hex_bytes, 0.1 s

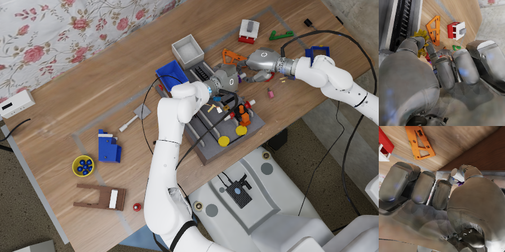R 206 1085 467, -28 96 -6, 52 9 -85, 13, tips -57 -150 233, -55 -172 234, -29 -143 139, -8 -143 134, 11 -149 126. L 109 1036 429, -25 78 58, 85 -11 51, 4, tips -57 160 215, -58 173 218, -33 153 124, -12 156 120, 8 161 112. Camera 1205, 0 97 24, 100 0 0

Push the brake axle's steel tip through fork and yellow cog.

800800800800800800FFF8008008008008008008008008008008008008008008007E680280A800800800FFF800800800800800800800800800800800800800800800
